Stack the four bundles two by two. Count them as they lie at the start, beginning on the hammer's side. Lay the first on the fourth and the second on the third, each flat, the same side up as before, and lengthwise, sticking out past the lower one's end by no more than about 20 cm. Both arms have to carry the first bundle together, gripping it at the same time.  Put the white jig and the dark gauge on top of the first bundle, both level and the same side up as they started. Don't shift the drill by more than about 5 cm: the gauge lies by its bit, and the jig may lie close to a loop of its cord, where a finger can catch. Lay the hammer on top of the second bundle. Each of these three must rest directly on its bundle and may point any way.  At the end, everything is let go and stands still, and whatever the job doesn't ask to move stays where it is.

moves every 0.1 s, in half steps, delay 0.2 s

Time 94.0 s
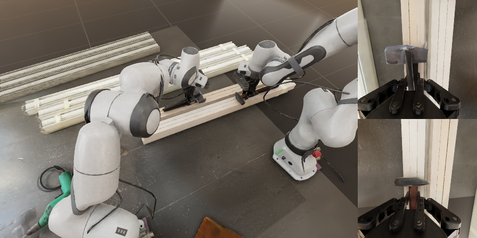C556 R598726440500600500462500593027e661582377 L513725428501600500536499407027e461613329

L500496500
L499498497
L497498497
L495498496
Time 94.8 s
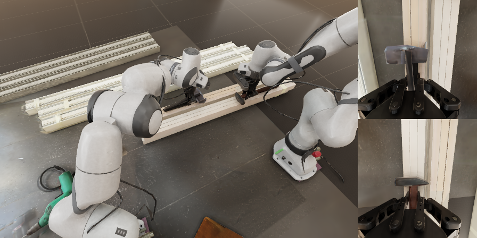C556 R598726440500600500462500593027e661582377 L514727429500600500537500407027e462615330

L499496497
L499496497
L499496497
hold
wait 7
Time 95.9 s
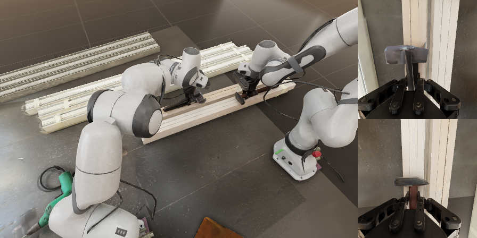C556 R598726440500600500463500593027e661582377 L513726429500600500537500407027e461614330

hold
hold
R499500497500500500540 L499502497500500500540
R499500497500500500540 L499502497500500500540
R499500497500500500540 L499502497500500500540
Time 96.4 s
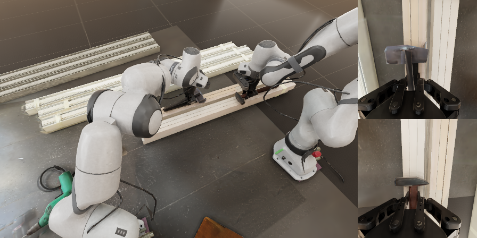C556 R599726440500600500462500593027e661582377 L513726429500600500537500407027e461614330

R502502496498500499538 L499502497500500500539
R504490495498500499529 L499492497500500500531
R504478495498500499519 L500480496500500500522
R504454495498500499510 L500454496498500499513
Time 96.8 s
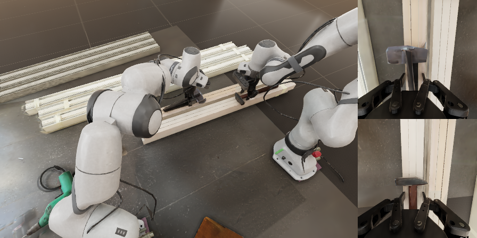C556 R598725440500600501462499593059e662582377 L513725429500600500537500407056e461614329

R502434496 L500434496
R503418497 L499418497
R503410497 L500410500
R504410495 L504412502
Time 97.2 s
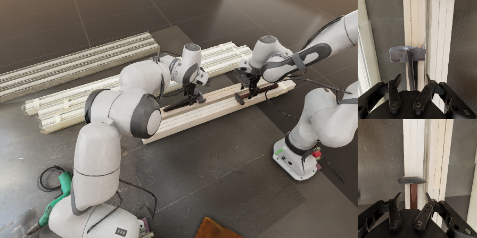C556 R598719440500600499461501592074e667583374 L513719429499600500537500407074e461612328

R504414495 L506418502
R504432495 L509436504
R504450495 L509452504
R505474493 L511476505
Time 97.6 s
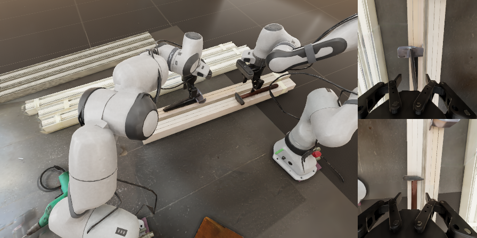C556 R598706440499600499461500592074e678586369 L512706428498600501537501407074e460607324

R505492493502504496500 L511492505
R505502493501504494500 L510500507
R506506496501504494500 L512504507
R506508496501504494500 L512502507
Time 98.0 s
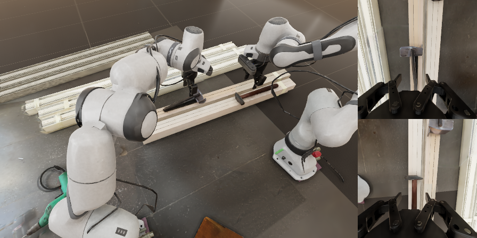C556 R598700440497600500461499592074e683588367 L512701428498600501538502407074e459605323

R505508498502504494500 L512502507
R503506499502502494500 L509504508
R501506498 L508506508
R499506497 L506506507
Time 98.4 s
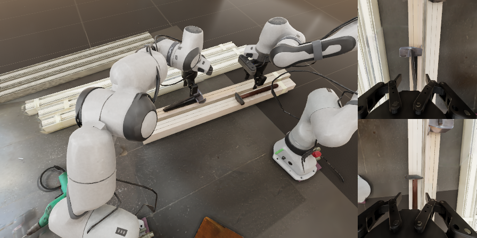C556 R598700440499600500462500592074e683588367 L512700428499600500538500408074e459605323

R499506497 L504506506
R499506497 L503504503
R498504499
hold
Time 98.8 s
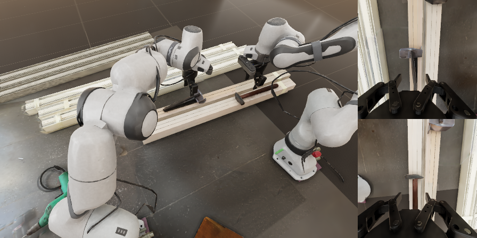C556 R599700440500600500462500593074e683588367 L513701429500600499537499407074e460606324

hold
hold
hold
hold
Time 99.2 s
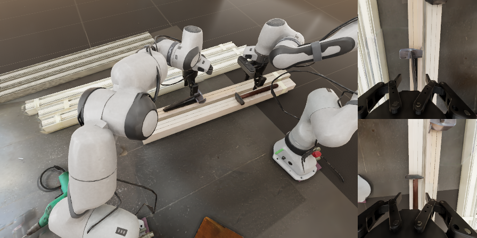C556 R599701439501600500462500592074e683588368 L513701429500600499537499407074e460607324

hold
hold
hold
hold
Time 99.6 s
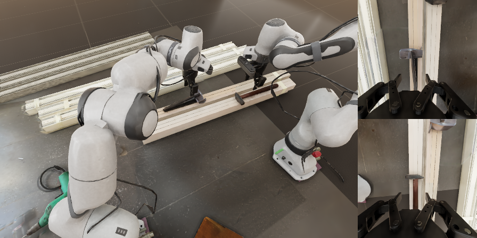C556 R599701439501600500462500592074e683588368 L513701429500600499537499407074e460607324

hold
hold
hold
hold
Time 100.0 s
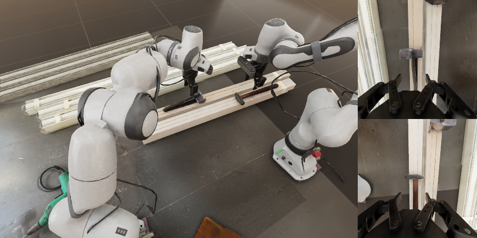C556 R599701439501600500462500592074e683588368 L513701429500600499537499407074e460607324

hold
hold
hold
hold
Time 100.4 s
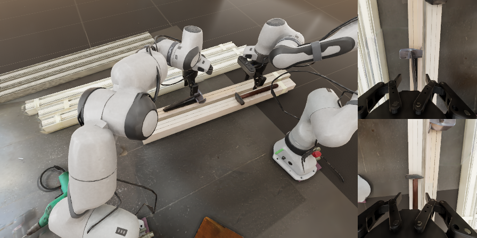C556 R599701440501600500462500593074e683588368 L513701429500600499537499407074e460607324

done
